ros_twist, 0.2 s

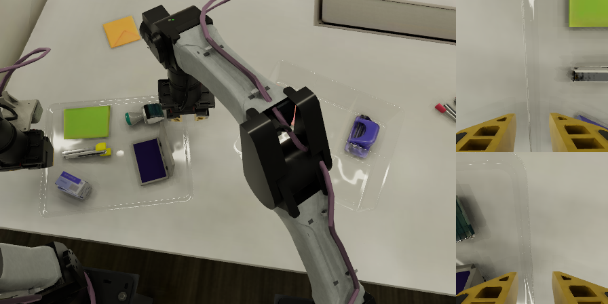R 354 88 54, 0 1 -100, 24 -97 -1, 25. L 211 358 51, 11 2 -99, 25 -97 0, 25. Camera -10 -9 707, 41 1 -91, 13 -99 5

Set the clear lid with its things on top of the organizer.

right_twist: {linear: {x: -0.001, y: 0.006, z: -0.013}, angular: {x: 0.00, y: 0.00, z: 0.00}}
right_gripper: {position: 0.024}
left_twist: {linear: {x: -0.004, y: 0.008, z: -0.023}, angular: {x: -0.02, y: 0.02, z: 0.02}}
left_gripper: {position: 0.024}
